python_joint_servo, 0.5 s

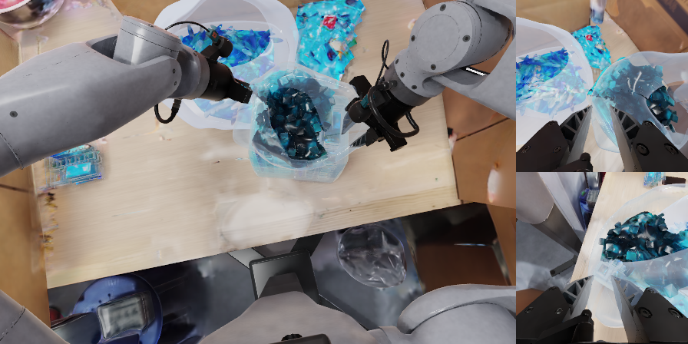R joints 49 -23 -56 -111 43 11 69, 322 -201 283, -10 41 -91, 97 23 -1, 27. L joints -34 -68 47 -93 -134 33 -5, 467 -20 280, 19 -47 -86, -70 -68 21, 27. Camera 147 -37 856, 25 3 -97, -20 -98 -9
right.servo_j([0.852, -0.404, -0.978, -1.931, 0.751, 0.193, 1.196])
right.gripper.move(0.027)
left.servo_j([-0.594, -1.183, 0.817, -1.623, -2.331, 0.576, -0.088])
left.gripper.move(0.027)

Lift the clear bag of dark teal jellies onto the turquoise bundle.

right.servo_j([0.917, -0.402, -0.953, -1.925, 0.778, 0.224, 1.268])
left.servo_j([-0.657, -1.172, 0.800, -1.622, -2.356, 0.636, -0.102])
